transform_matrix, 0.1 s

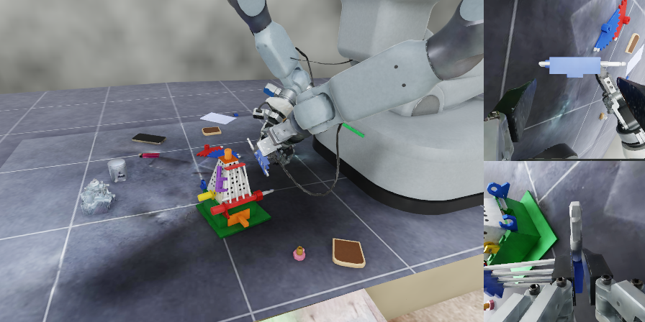R 294 -153 105, 65 31 -69, -28 -75 -60, 10. L 301 -19 160, 5 -71 -70, 29 -66 69, 74. Camera 642 747 584, -28 -83 -48, -95 31 0
right matrix: 0.704 -0.282 0.652 0.294 -0.585 -0.750 0.307 -0.153 0.402 -0.598 -0.694 0.105; gripper: 0.010
left matrix: 0.955 0.293 0.052 0.301 0.241 -0.657 -0.714 -0.019 -0.175 0.694 -0.698 0.160; gripper: 0.074

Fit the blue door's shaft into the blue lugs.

right matrix: 0.704 -0.282 0.652 0.294 -0.585 -0.751 0.306 -0.153 0.404 -0.597 -0.693 0.104; gripper: 0.000
left matrix: 0.956 0.291 0.045 0.303 0.232 -0.654 -0.720 -0.023 -0.180 0.699 -0.693 0.155
